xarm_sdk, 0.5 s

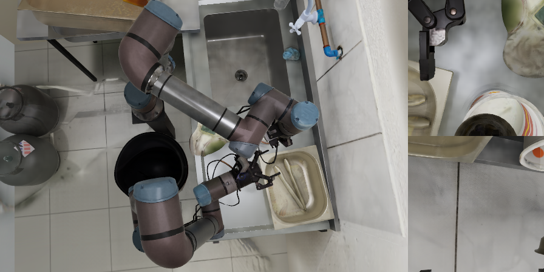R 508 -51 281, 94 32 -8, -32 95 -3, 87. L 532 56 279, 0 0 -100, -30 95 0, 11. Camera 239 -89 1343, 2 15 -99, 99 -10 0
right.set_servo_cartesian([508.2, -51.4, 281.0, -161.9, 84.9, -143.2])
right.set_gripper_position(846)
left.set_servo_cartesian([532.0, 56.0, 279.4, 179.8, -0.1, -162.3])
left.set_gripper_position(105)

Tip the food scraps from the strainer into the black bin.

right.set_servo_cartesian([471.9, -20.8, 278.5, 53.9, 89.7, 75.7])
left.set_servo_cartesian([538.4, 9.1, 291.8, 179.8, -0.1, -158.0])
left.set_gripper_position(2)
